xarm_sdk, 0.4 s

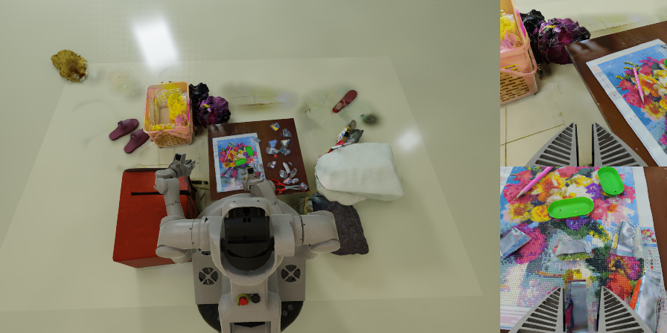R 470 -13 21, 50 11 -86, 18 -98 -2, 41. L 553 312 133, 66 -22 -72, -32 -95 1, 17. Camera -189 -2 1484, 46 -1 -89, -4 -100 0
right.set_servo_cartesian([469.8, -13.0, 20.8, -178.7, -30.7, 9.9])
right.set_gripper_position(293)
left.set_servo_cartesian([553.3, 311.8, 132.8, 179.6, -44.0, -18.2])
left.set_gripper_position(123)

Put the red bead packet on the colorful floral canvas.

right.set_servo_cartesian([466.4, -14.4, 44.8, -178.9, -33.7, 10.0])
right.set_gripper_position(518)
left.set_servo_cartesian([553.2, 311.6, 132.7, 179.6, -44.1, -18.3])
left.set_gripper_position(129)
